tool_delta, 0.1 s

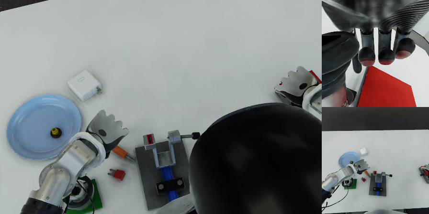R 303 657 398, 23 97 10, 43 -1 -90, 29, tips -6 -69 136, -7 -112 134, 5 -76 88, 19 -80 85, 30 -85 75. L -108 664 292, -15 99 7, 55 2 84, 38, tips -4 71 136, -5 123 135, 7 79 84, 22 81 85, 36 82 77. Camera 714, 0 86 50, 100 0 0

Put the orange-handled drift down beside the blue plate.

R500500500500500500498t500500500i500500500l500500500 L499508504499501501498r500500500
